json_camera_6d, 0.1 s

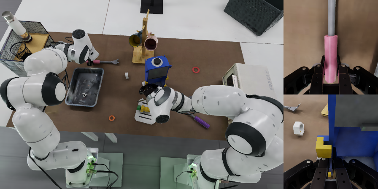R 31 -69 1090, -22 -55 80, 97 -22 11, 7. L -364 -243 1231, -7 24 97, 3 97 -24, 23. Camera 1045, 1 -41 -91
{"right": {"position": [0.031, -0.069, 1.090], "rotation": [-0.119, -0.802, -0.585, 0.968, -0.224, 0.109], "gripper": 0.007}, "left": {"position": [-0.364, -0.243, 1.231], "rotation": [0.997, -0.013, 0.071, 0.030, 0.970, -0.243], "gripper": 0.023}}

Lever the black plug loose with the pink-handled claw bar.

{"right": {"position": [0.031, -0.069, 1.090], "rotation": [-0.119, -0.802, -0.585, 0.969, -0.223, 0.108], "gripper": 0.000}, "left": {"position": [-0.364, -0.244, 1.231], "rotation": [0.997, -0.014, 0.071, 0.030, 0.970, -0.243], "gripper": 0.000}}
